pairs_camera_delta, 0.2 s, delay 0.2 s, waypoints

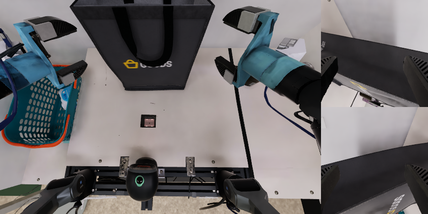R 173 -177 349, -31 -70 64, 13 64 76, 93. L -243 -171 371, 46 -66 60, 18 -59 -79, 93. Camera 583, -1 -28 -96

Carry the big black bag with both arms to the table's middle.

R: position x=-2 y=+1 z=-5 rotation rx=+0.6 ry=+0.0 rz=-1.5 grip=+1 | L: position x=+2 y=+2 z=-4 rotation rx=+0.4 ry=+0.2 rz=+0.3 grip=+1
